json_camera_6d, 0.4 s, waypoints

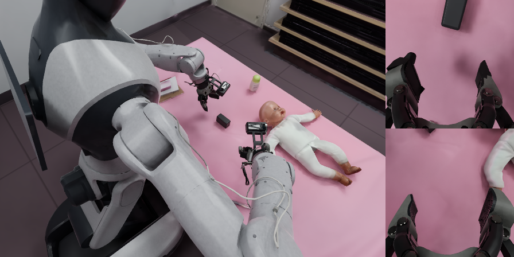R 229 78 846, 2 -21 98, 100 2 -2, 90. L 88 -122 1086, 38 67 64, -53 72 -44, 76. Camera 900, 0 -59 -81
{"right": {"position": [0.229, 0.078, 0.846], "rotation": [0.011, -0.979, -0.205, 1.000, 0.016, -0.020], "gripper": 0.090}, "left": {"position": [0.088, -0.122, 1.086], "rotation": [0.760, 0.176, -0.626, -0.531, 0.724, -0.441], "gripper": 0.076}}

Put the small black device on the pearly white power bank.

{"right": {"position": [0.229, 0.078, 0.846], "rotation": [0.010, -0.979, -0.206, 1.000, 0.015, -0.020], "gripper": 0.090}, "left": {"position": [0.159, -0.081, 1.054], "rotation": [0.636, 0.362, -0.681, -0.737, 0.547, -0.397], "gripper": 0.070}}
